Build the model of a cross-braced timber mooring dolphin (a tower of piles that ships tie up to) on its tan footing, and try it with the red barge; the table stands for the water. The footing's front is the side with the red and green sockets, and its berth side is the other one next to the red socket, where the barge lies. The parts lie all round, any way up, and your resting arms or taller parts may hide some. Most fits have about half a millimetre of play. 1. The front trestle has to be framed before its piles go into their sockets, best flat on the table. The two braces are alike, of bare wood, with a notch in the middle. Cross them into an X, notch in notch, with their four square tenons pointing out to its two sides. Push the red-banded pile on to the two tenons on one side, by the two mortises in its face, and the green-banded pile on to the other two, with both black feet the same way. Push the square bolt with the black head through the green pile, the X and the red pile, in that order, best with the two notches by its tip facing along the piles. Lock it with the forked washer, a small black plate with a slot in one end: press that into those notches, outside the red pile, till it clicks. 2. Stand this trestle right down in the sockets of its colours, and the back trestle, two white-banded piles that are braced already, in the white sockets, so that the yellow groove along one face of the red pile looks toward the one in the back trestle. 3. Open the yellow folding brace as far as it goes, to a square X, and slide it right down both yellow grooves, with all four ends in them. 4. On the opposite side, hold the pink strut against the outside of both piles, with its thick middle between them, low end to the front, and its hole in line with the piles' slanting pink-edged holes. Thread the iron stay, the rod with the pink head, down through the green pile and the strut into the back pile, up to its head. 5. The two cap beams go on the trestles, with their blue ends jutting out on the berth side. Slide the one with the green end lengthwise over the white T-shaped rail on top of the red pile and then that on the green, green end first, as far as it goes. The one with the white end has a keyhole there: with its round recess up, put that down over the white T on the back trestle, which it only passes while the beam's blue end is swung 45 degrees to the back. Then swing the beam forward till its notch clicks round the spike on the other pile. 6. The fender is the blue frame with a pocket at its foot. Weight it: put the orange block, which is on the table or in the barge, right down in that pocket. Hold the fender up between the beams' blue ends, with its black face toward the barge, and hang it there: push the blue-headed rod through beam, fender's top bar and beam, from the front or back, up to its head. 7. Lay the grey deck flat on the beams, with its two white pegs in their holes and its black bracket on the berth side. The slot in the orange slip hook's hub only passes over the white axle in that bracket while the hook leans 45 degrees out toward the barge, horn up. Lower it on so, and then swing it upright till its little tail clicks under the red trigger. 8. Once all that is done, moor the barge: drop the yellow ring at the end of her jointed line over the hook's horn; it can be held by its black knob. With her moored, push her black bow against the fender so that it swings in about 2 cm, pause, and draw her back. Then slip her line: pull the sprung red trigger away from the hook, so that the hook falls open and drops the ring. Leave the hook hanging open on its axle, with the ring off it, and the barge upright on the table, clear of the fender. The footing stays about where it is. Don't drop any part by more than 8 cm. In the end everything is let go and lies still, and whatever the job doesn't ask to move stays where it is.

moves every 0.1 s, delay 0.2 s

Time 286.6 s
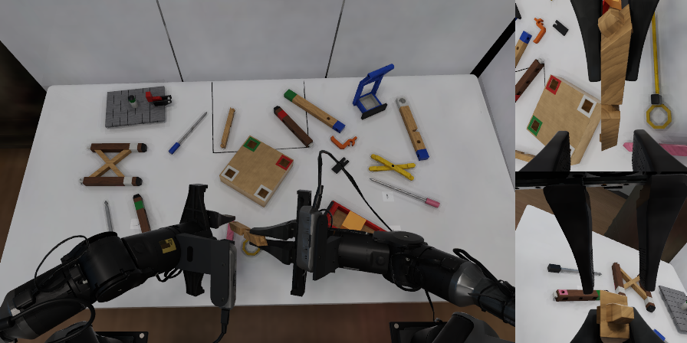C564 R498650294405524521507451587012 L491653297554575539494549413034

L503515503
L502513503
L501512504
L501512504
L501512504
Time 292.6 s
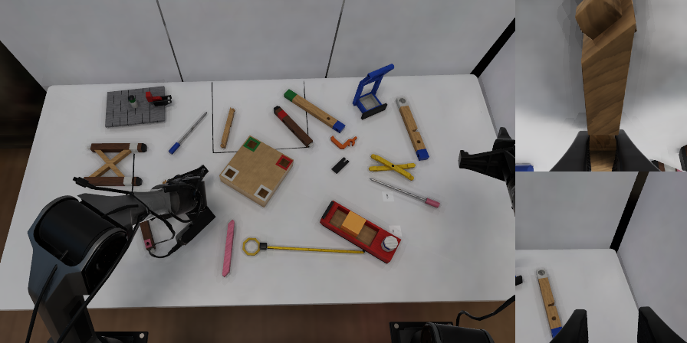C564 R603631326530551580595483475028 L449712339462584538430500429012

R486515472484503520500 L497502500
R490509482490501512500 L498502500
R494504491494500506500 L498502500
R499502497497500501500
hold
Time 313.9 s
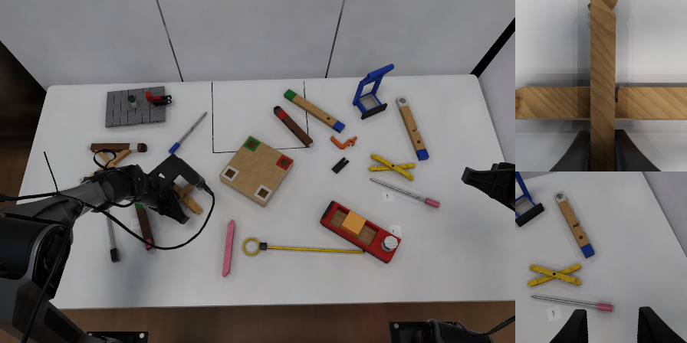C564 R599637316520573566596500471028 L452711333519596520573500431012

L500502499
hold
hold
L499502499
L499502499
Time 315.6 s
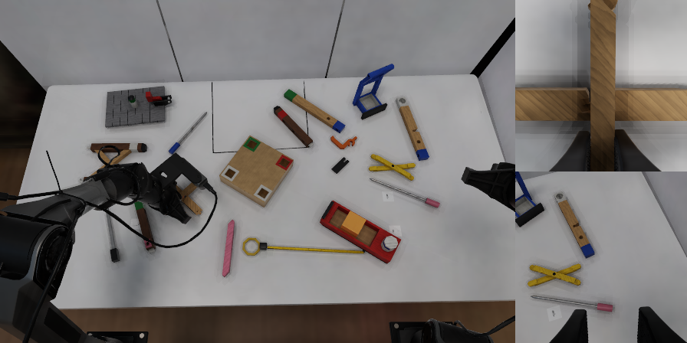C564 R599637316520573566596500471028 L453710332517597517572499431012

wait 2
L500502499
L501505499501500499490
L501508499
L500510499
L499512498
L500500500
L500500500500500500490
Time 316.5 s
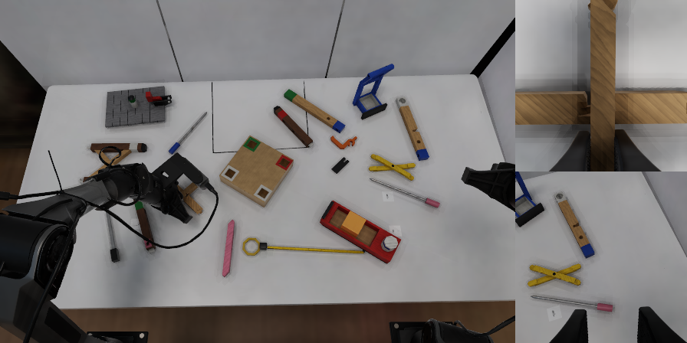C564 R599637316520573566596500471028 L454710333519596519572500430012

hold
hold
hold
hold
L499501498
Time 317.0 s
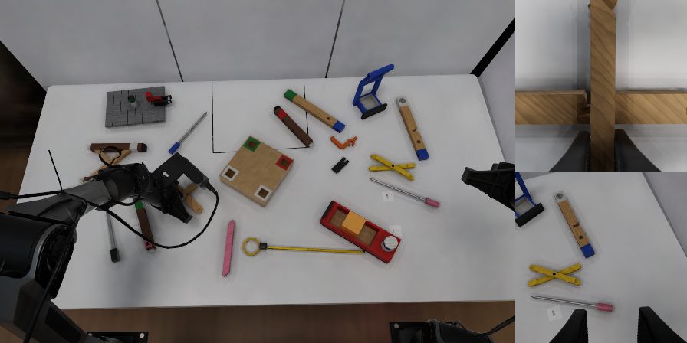C564 R599637316520573566596500471028 L454710333518596519572500430012

L497501497499500501490
L497501497
L498501497
L498502496
L498503495498499500490
L498504494497499500490
L498504494497500500490
L498507493497500500490
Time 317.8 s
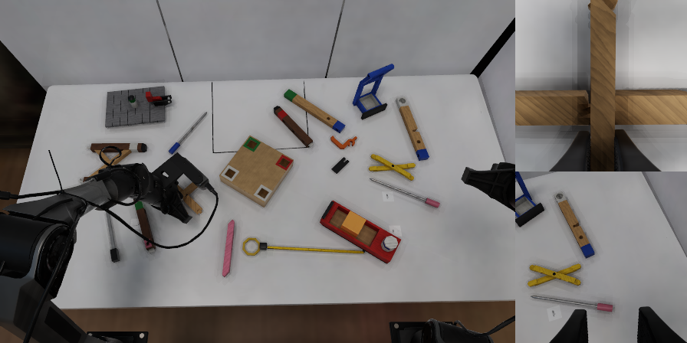C564 R599637316520573566596500471028 L453710333518597519571500430012

L498510493497499500490
L498512493497499500490
L498513492496499500490
L500500500500500500490
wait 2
L500502499
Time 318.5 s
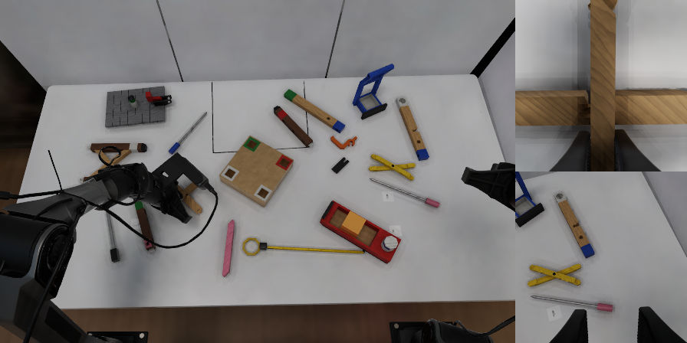C564 R599637316520573566596500471028 L453710333518597519571500430012

L497499499499499500490
L495497499498498501490
L495497499
L496498500
L497498500
L498498501
L498498501
L498498501
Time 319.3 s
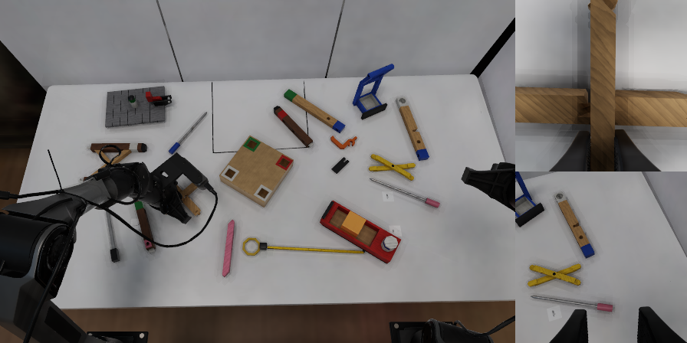C564 R599637316520573566596500471028 L453710333517597517572499430012

L498498501
L499498501
L499498501
L499498501
L500498501
hold
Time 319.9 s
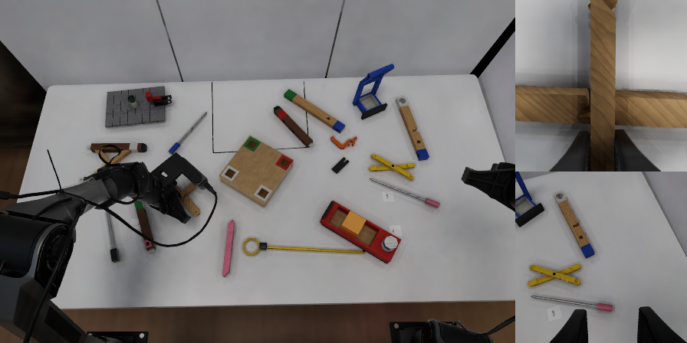C564 R599637316520573566596500471028 L452710332517597516572499431012

hold
hold
hold
hold
L500502499500501500490
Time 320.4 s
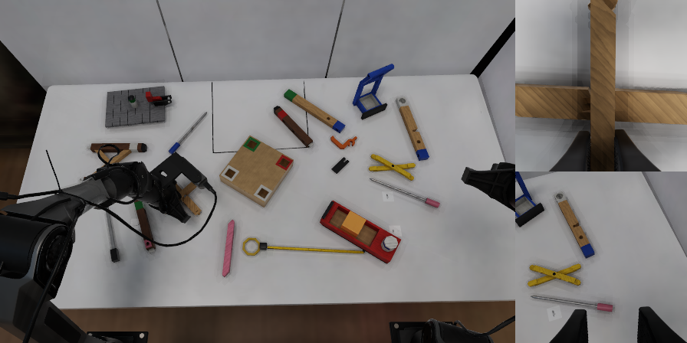C564 R599637316520573566596500471028 L452710333517597517572499431012

L500503498500503500490
L500504497500504500490
L500505497500505500490
L500505497
L500505497
L500505497
L500505496
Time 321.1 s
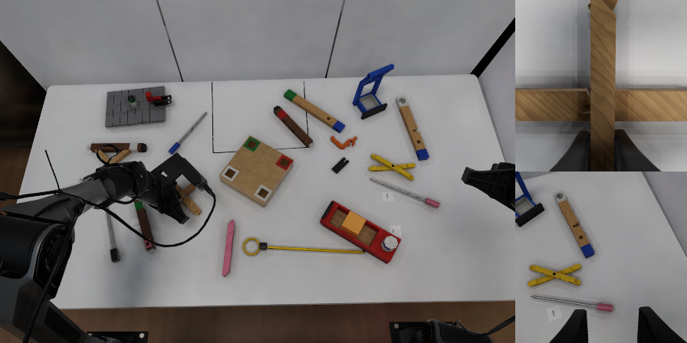C564 R599637316520573566596500471028 L452710333518597517568500427012

L499505497
L499504497
L499503498
L499503498
L499503498
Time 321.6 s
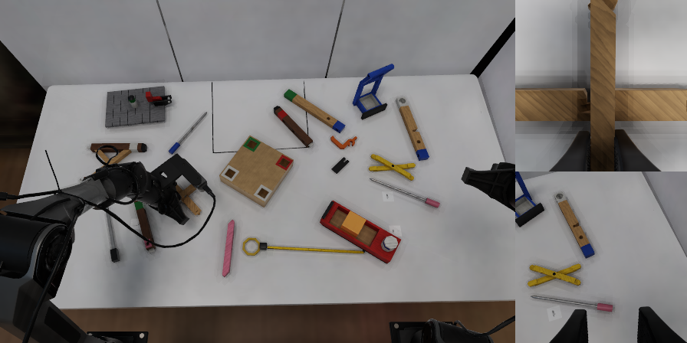C564 R599637316520573566596500471028 L452710332518597517569500427012

L499505498
L499506497499499500490
L499509497
L500500500500500500490
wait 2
L500499499
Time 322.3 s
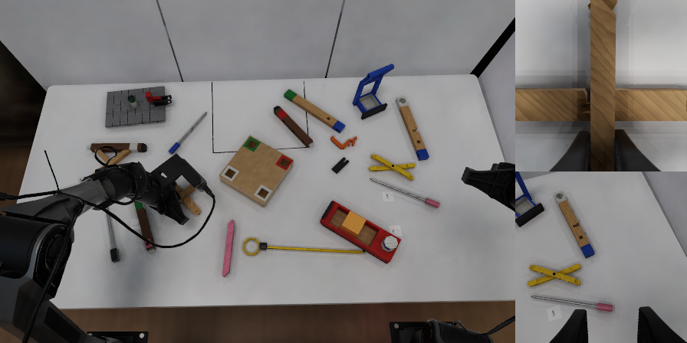C564 R599637316520573566596500471028 L452710332519597517569499427012

hold
L499499499
L498498499
L498498499
L499498499
L499499498499500501490
L498500497
L499501496498500501490
L499502496
L499505495
L499507495
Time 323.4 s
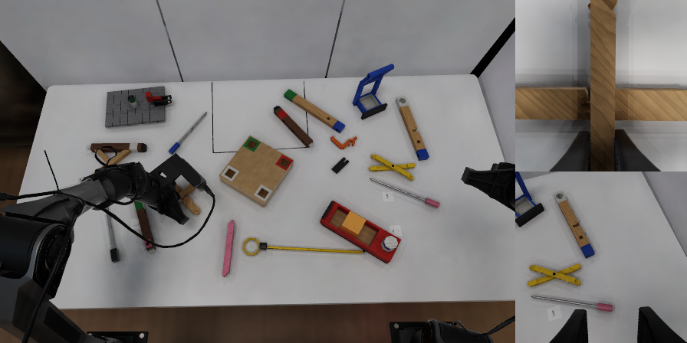C564 R599637316520573566596500471028 L452710332518597517570499428012

L499510494497501501490
L499511494497501501490
L499513494
L499516495
L499516495
L500500500500500500490
hold
L500502499
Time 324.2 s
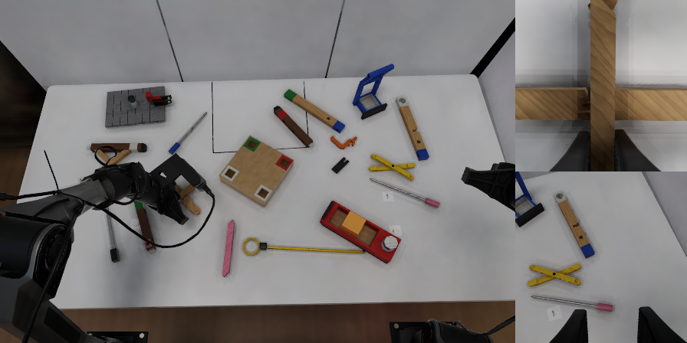C564 R599637316520573566596500471028 L452710332519597517569500428012

L500502499
L500500499
L500497500499501500490
L500498500
L501498500
L501498500
L501498501
L501498501
L501498500
L501498501
L501498502
L500498502
L500498502
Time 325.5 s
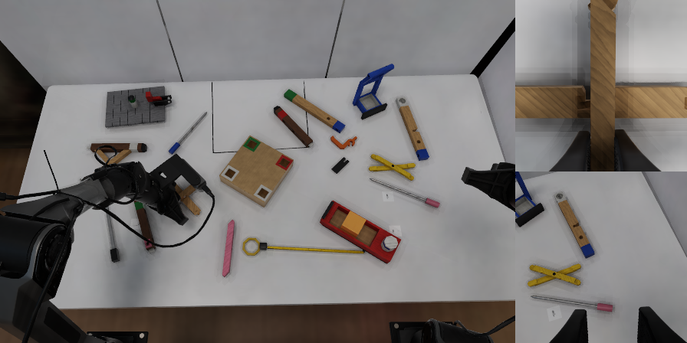C564 R599637316520573566596500471028 L452710332519597516569499427012

L500499502
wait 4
L500503499
L501506499
L501507498
L500509498
L500511498
L500513498
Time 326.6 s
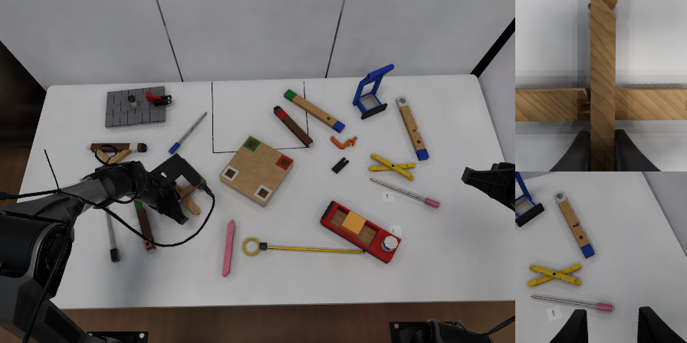C564 R599637316520573566596500471028 L452710333519597516568499427012

L500500500500500500490
L500500500
hold
hold
hold
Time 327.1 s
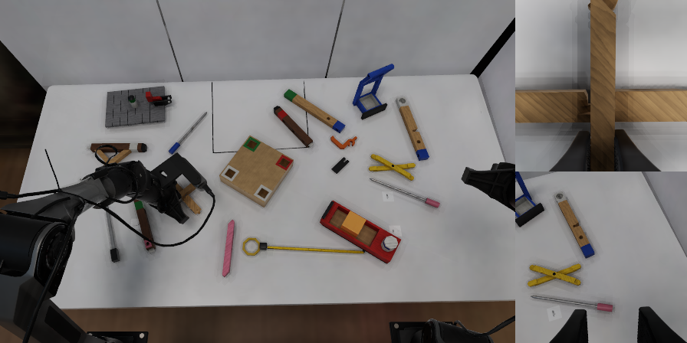C564 R599637316520573566596500471028 L452710333519597518567500426012

hold
L500502497
L501501496498499500490
L501501496
L501501496
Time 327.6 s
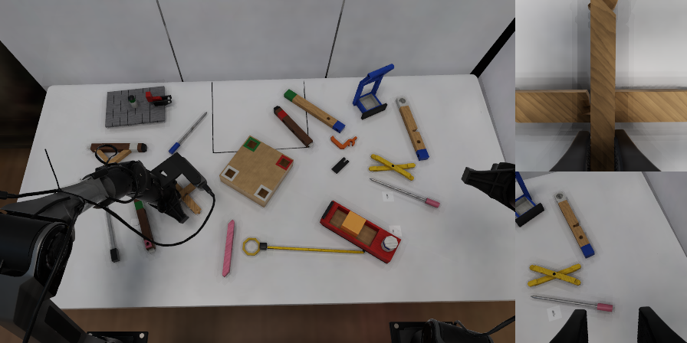C564 R599637316520573566596500471028 L452710334519597518568500427012

L501502496
L500503495
L500503495498501501490
L500504493
L500507493
L500510493
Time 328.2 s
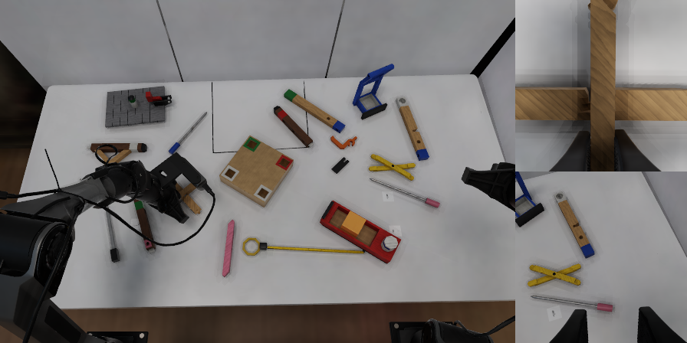C564 R599637316520573566596500471028 L452710333519597517569499428012

L500513492
L500513492497501501490
L500500500500500500490
hold
hold
hold
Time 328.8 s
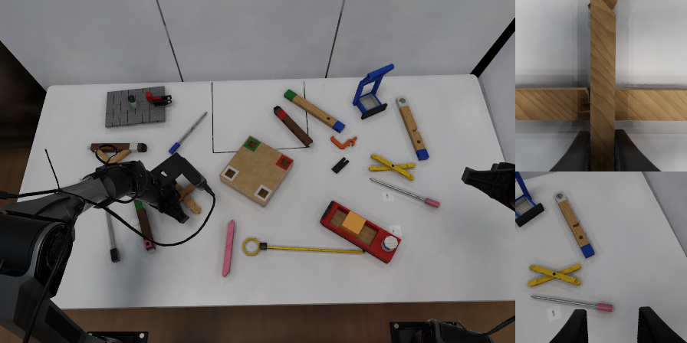C564 R599637316520573566596500471028 L452710333519597517569500427012

L500494499
L500487499
L501481498
L501477499
L502480497499497500490
L504483494498494501490
L505485489497489501490
L505486485496486501490
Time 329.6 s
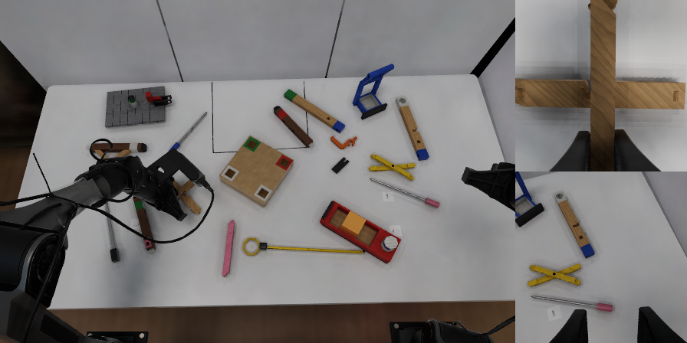C564 R599637316520573566596500471028 L452704332518597515571498430012

L506486481496480501490
L506489476495476502490
L504492472494472503490
L502495470494469503490
L500498470496467503490
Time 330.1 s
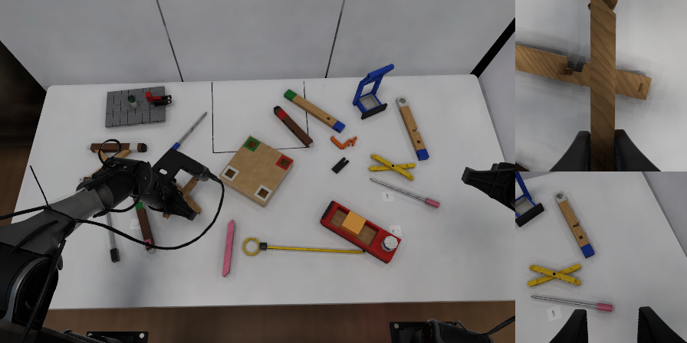C564 R599637316520573566596500471028 L455699326513598513586496449012

L500500471498466504490
L499502474500466503490
L498504476502467503490
L496506478504467502490
L496508480505468502490
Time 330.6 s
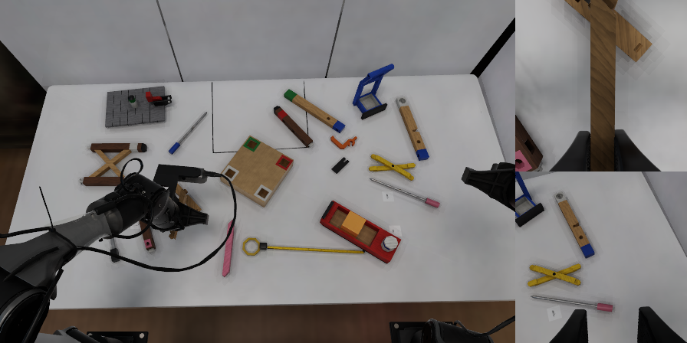C564 R599637316520573566596500471028 L456699314501599512600500498012

L497511484506469501490
L498513487508471500490
L498515491508476499490
L499518492507480499490
L499526495504487499490
